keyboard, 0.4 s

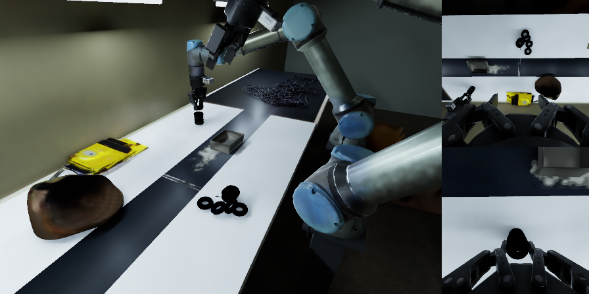R -117 438 1186, 0 100 1, -48 1 -88, 49. L -7 116 622, -40 88 24, -49 2 -87, 87. Camera 536, 0 50 87, 100 0 0

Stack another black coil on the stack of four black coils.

R> f10 x19
